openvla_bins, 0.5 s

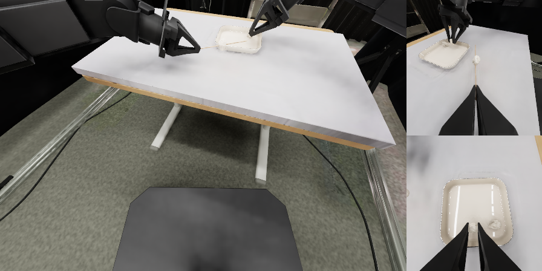R 160 -336 413, -58 25 78, 29 -82 49, 16. L -20 -234 346, 88 10 46, 17 85 -50, 1. Base. Camera 226, 1 -51 -86

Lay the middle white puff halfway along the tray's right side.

130 130 142 128 129 133 36 128 128 128 128 129 128 0 128 128 128
